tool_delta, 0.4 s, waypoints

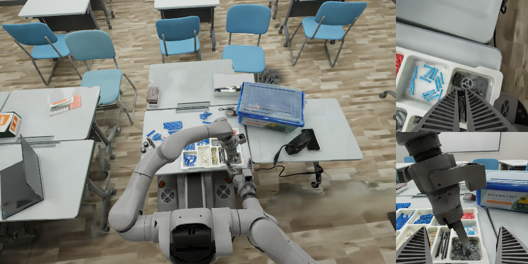R 188 1112 502, -7 37 93, 100 3 7, 119. L 187 1229 592, 25 96 8, 32 -1 -95, 9. Camera 1271, -2 85 53, 100 3 0

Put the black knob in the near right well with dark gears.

L499499500499501501515
